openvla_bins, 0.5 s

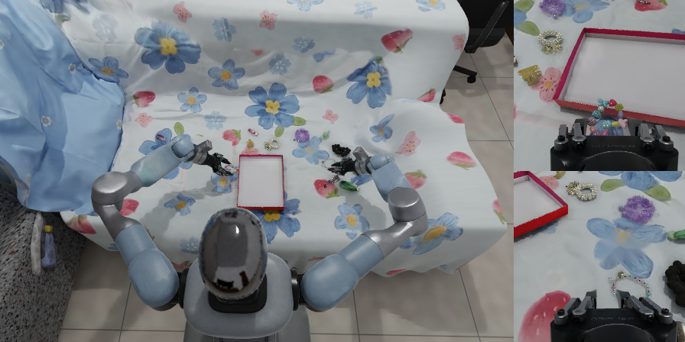R 353 -17 1510, -47 3 88, 65 -66 37, 29. L -122 -9 1481, 60 27 75, 19 86 -47, 57. Camera 1365, 0 -49 -87

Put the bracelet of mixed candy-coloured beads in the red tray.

128 128 128 128 128 128 75 194 161 136 128 128 128 45
